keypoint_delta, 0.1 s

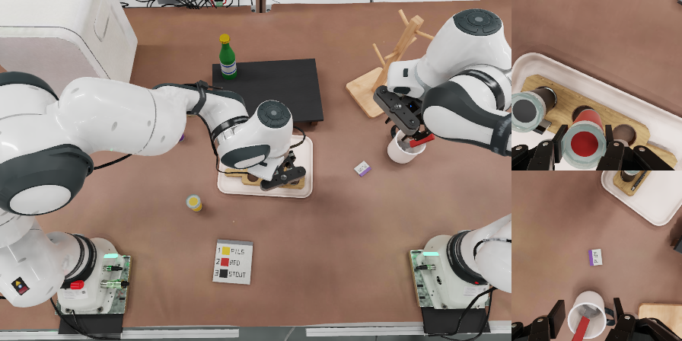R 358 775 407, 0 100 1, -57 0 82, 58. L 35 956 352, 0 100 0, -93 0 -36, 44. Camera 1037, -1 94 35, 100 2 0

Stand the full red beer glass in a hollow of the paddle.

R500500500 L507505504537501513462500484
